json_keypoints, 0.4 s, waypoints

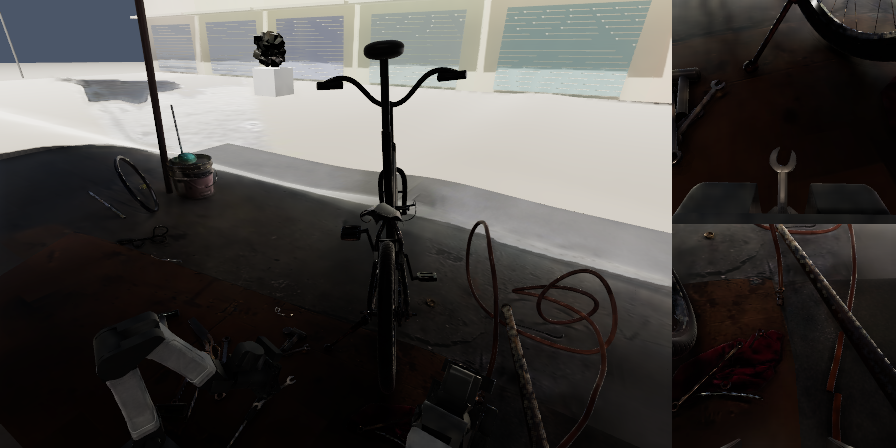R 329 -314 294, 72 -3 -70, -3 -100 1, 73. L 331 188 91, 78 -19 -60, -22 -97 2, 7. Camera -185 -366 1010, 75 49 -45, 55 -84 0
{"right": {"points": [242.8, -310.4, 377.4, 330.4, -267.8, 293.2, 327.2, -361.0, 294.3]}, "left": {"points": [238.2, 211.0, 162.7, 328.3, 175.1, 90.8, 334.3, 201.4, 90.3]}}

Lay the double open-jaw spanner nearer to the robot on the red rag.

{"right": {"points": [242.8, -310.4, 377.3, 330.3, -267.7, 293.0, 327.0, -360.9, 294.0]}, "left": {"points": [298.8, 86.0, 151.5, 376.9, 23.0, 84.8, 387.7, 39.9, 84.6]}}
